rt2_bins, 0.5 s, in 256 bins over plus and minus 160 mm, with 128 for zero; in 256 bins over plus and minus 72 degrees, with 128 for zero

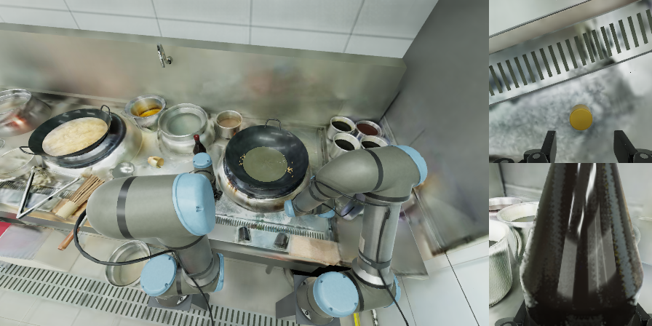R 563 -518 181, 52 -79 -34, -84 -55 0, 78. L 398 210 84, 1 0 -100, 37 93 1, 56. Camera -109 11 1011, 63 4 -77, 9 -100 2

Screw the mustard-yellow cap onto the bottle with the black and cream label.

0 128 128 128 128 128 128 146 129 127 97 128 128 128 91
